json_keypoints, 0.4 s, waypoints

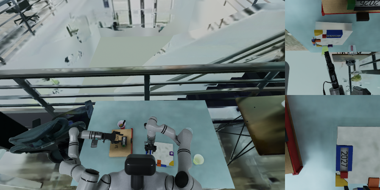R 236 -71 148, -26 2 -97, -9 -100 0, 33. L 296 147 262, 0 -97 -24, 100 0 1, 43. Camera -72 -48 1233, 62 4 -78, 2 -100 -3
{"right": {"points": [267.1, -73.5, 263.4, 238.3, -44.3, 147.6, 233.4, -97.0, 147.6]}, "left": {"points": [295.5, 263.7, 291.0, 327.0, 147.3, 262.3, 264.2, 147.3, 261.7]}}

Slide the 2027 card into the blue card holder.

{"done": true}
